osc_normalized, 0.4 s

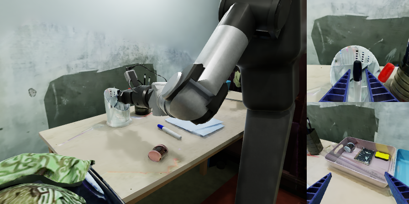R 331 -327 173, 92 23 -32, 24 -97 -3, 103. L 534 182 145, 97 -21 -12, -20 -98 5, 31. Camera -187 873 435, 58 -75 -32, -80 -60 -1

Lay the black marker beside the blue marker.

[0.000, 0.000, 0.000, 0.000, 0.000, 0.000, -1.00, 0.007, -0.008, 0.028, 0.000, -0.020, -0.004, 1.00]
